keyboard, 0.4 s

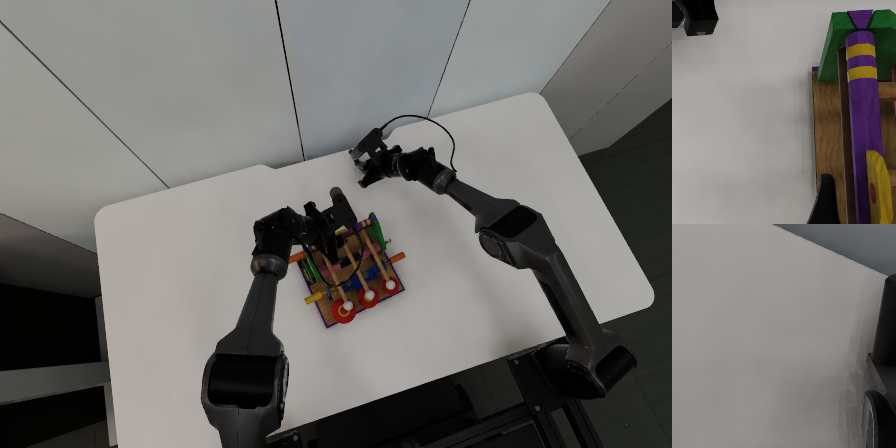R 86 891 451, -41 82 39, 68 -1 73, 19. L 7 792 231, 46 87 20, 43 -1 -90, 36. Camera 916, 0 95 31, 100 0 0

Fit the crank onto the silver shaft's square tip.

R> r11 x19 L> a6 r12 s4
